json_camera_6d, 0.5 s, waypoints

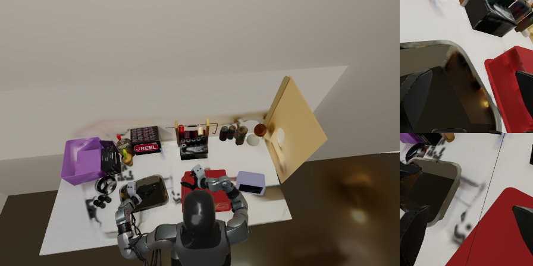R -63 243 1111, -76 -3 64, 61 -34 71, 82. L -269 286 1130, 50 -44 75, 79 -11 -60, 82. Camera 1227, 2 -54 -84
{"right": {"position": [-0.063, 0.243, 1.111], "rotation": [-0.196, -0.942, -0.273, 0.614, -0.335, 0.715], "gripper": 0.082}, "left": {"position": [-0.269, 0.286, 1.130], "rotation": [-0.347, -0.891, -0.292, 0.793, -0.112, -0.599], "gripper": 0.082}}

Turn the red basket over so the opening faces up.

{"right": {"position": [-0.027, 0.235, 1.124], "rotation": [-0.142, -0.955, -0.261, 0.703, -0.283, 0.653], "gripper": 0.082}, "left": {"position": [-0.241, 0.281, 1.138], "rotation": [-0.359, -0.889, -0.285, 0.795, -0.132, -0.592], "gripper": 0.082}}
